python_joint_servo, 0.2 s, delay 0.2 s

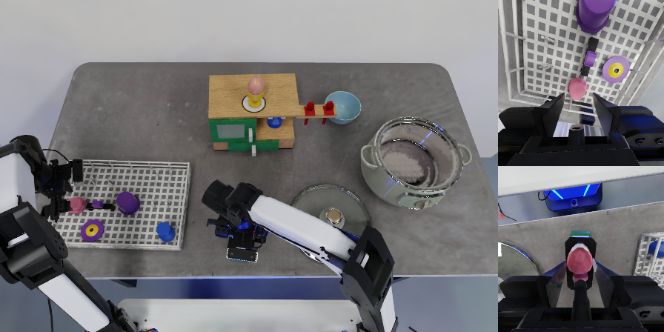R joints 56 115 97 -69 1 -116, 228 18 82, -1 1 -100, 15 99 1, 49. L joints 30 115 92 -66 1 107, 329 496 67, -1 0 -100, -97 -24 0, 54. Camera -4 8 915, 46 -1 -89, 0 -100 1
right.servo_j([0.982, 2.009, 1.688, -1.211, 0.012, -2.029])
right.gripper.move(0.049)
left.servo_j([0.527, 2.000, 1.610, -1.158, 0.019, 1.870])
left.gripper.move(0.054)

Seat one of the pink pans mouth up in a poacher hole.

right.servo_j([0.979, 2.022, 1.625, -1.128, 0.012, -2.034])
right.gripper.move(0.006)
left.servo_j([0.521, 2.026, 1.526, -1.038, 0.016, 1.968])
left.gripper.move(0.055)
